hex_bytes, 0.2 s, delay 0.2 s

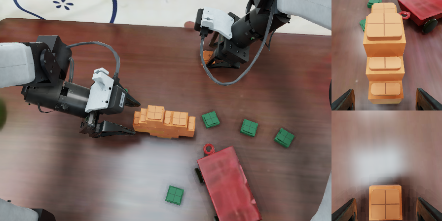R 96 535 372, -52 85 9, 17 1 98, 58. L -87 498 196, 84 54 -10, -12 1 -99, 60. Camera 566, -3 92 39, 100 3 0

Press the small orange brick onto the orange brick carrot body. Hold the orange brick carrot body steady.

7EA7FF8148008008006858077F883A80B7FD80C630
